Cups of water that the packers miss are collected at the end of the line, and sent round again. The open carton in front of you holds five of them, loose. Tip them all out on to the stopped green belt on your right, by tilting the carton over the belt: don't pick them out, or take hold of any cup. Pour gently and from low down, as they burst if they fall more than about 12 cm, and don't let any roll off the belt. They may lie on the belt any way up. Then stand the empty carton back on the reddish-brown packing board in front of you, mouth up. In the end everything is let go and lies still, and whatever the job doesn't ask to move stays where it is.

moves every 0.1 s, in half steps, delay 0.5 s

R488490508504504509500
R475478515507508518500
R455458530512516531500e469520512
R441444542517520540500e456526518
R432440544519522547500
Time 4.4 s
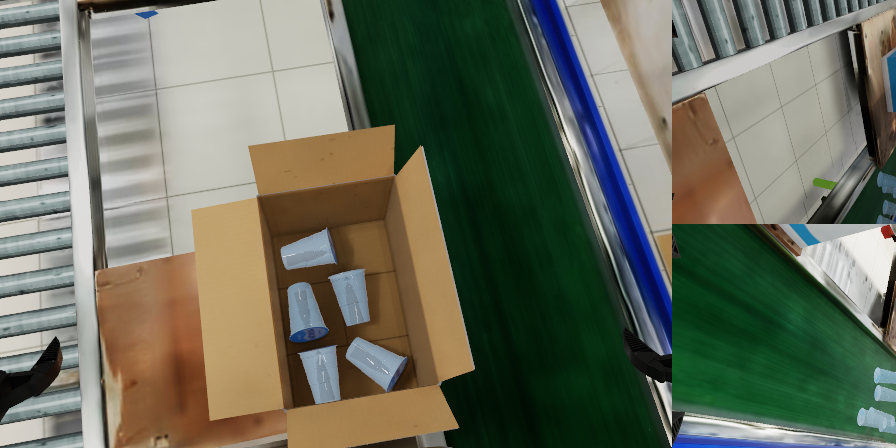C570 R610718299457559568583497555094e597700184 L392720289520557580597499476095e422700170

R427432551521524551500
R421432550518524552500
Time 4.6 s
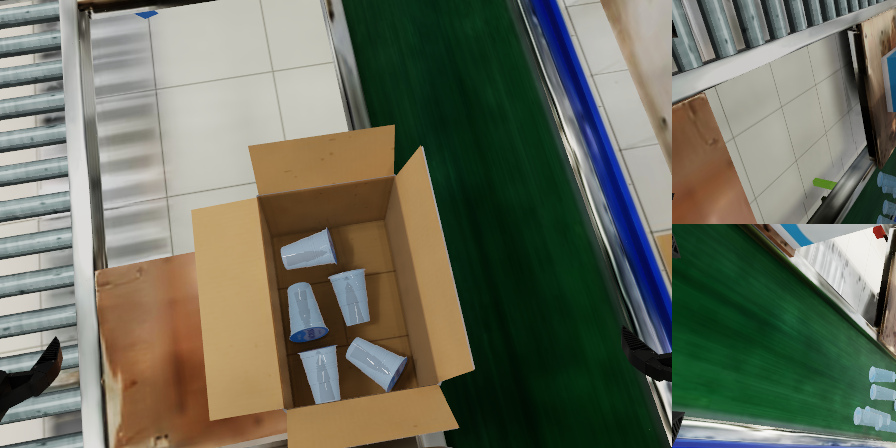C570 R608717300455556570584500553094e595701184 L392720289520557580597499476095e422700170

R416436545517524550500e509470455
R401440538508518542500e502484478
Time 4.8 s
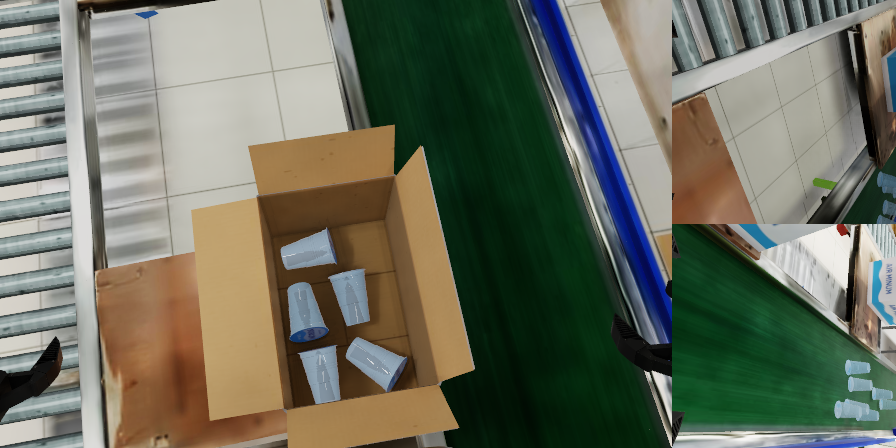C570 R603713303454546576587509548094e591703186 L392720289520557580597499476095e422700170

R386442533499510536500
R375434527493502523495
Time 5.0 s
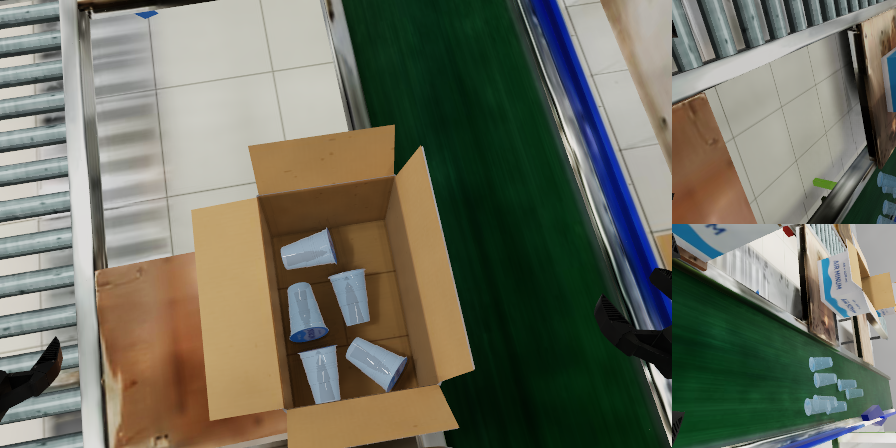C570 R595705309454531583588522541094e587705186 L392720289520557580597499476095e422700170

R371436522489496514495e516532566
R369434515483488503495e555534604
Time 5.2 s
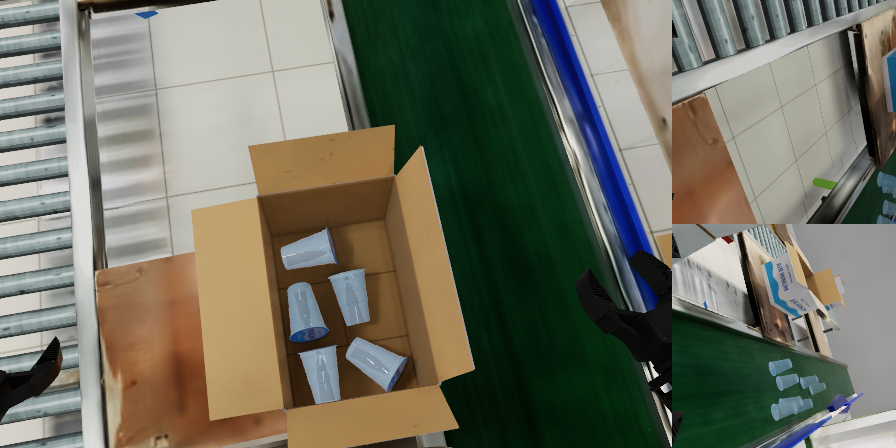C570 R587697315458516589587536534094e586703183 L392720289520557580597499476095e422700170

R364444506477482493500
R365444502472476484500
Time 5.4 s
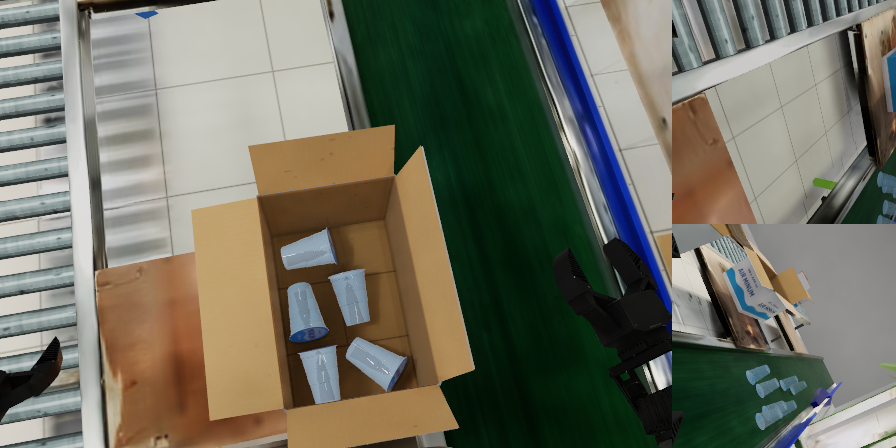C570 R578692319463509592582549529094e586703182 L392720289520557580597499476095e422700170

R356448498467470479500e585480753
R349456493461466472500e579432786
